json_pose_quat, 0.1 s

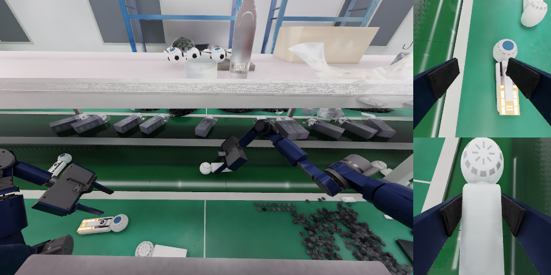R 598 -49 69, -3 57 -82, 99 13 5, 50. L 396 404 91, 6 -58 -81, -100 -8 -1, 76. Base. Camera 114 0 636, 79 1 -61, 1 -100 1
{"right": {"position": [0.598, -0.049, 0.069], "rotation": [0.208, -0.624, -0.723, -0.214], "gripper": 0.050}, "left": {"position": [0.396, 0.404, 0.091], "rotation": [0.201, 0.698, -0.648, 0.228], "gripper": 0.076}, "base": [0.000, 0.000, 0.000]}

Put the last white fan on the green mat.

{"right": {"position": [0.599, -0.048, 0.079], "rotation": [0.208, -0.622, -0.723, -0.217], "gripper": 0.008}, "left": {"rotation": [0.201, 0.698, -0.648, 0.229]}}
